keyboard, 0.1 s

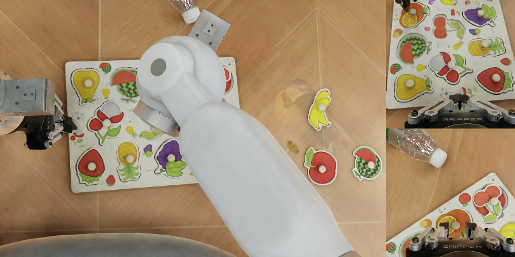R 123 810 214, 14 96 26, 87 0 -49, 25. L -43 828 127, 43 90 1, 1 0 -100, 0. Camera 846, 18 97 15, 98 -18 0

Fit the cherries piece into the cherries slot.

R> d11 r2 q2 L> d1 r1 w1
